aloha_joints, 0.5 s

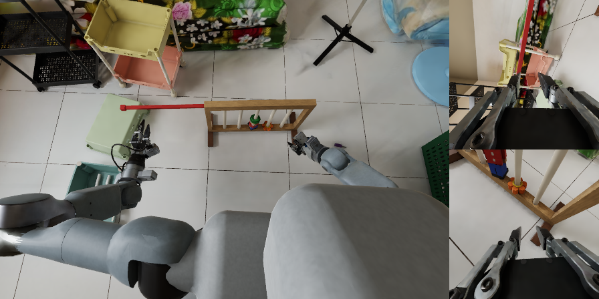R joints -44 42 -31 83 31 -19 -4, 463 -190 74, 51 34 -79, 71 -68 17, 33. L joints 40 -11 63 -93 -7 3 -62, 428 456 275, 99 -1 -17, -17 -23 -96, 36. Camera 75 114 1201, 28 1 -96, 6 -100 0
[0.698, -0.198, 1.108, -1.617, -0.114, 0.053, -1.087, 0.36, -0.764, 0.734, -0.543, 1.455, 0.539, -0.331, -0.068, 0.33]

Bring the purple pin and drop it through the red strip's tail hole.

[0.710, -0.216, 1.110, -1.543, -0.104, 0.060, -1.142, 0.35, -0.620, 0.660, -0.608, 1.403, 0.447, -0.425, -0.286, 0.33]
